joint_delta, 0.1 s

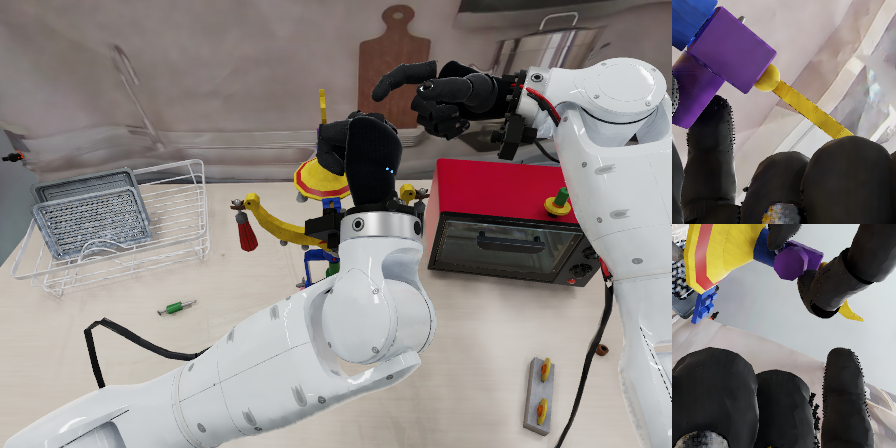R joints -44 -66 79 -75 16 8 64, 507 -85 470, -54 79 30, -71 -61 35, 51, tips -23 -121 197, -14 -193 196, -4 -127 90, 6 -125 86, 10 -127 69. L joints 53 -82 -25 -104 155 23 -61, 503 -18 424, 82 30 -49, 52 -1 85, 14, tips -18 148 187, -15 163 177, -11 134 94, -1 132 80, 10 126 67. Camera 95 -10 697, 69 2 -72, 0 -100 -3

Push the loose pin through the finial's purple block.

R500500500500500500500502t500500500i500500500m500500500r500500500 L500498502500500498499486t500500500i500500500r500500500
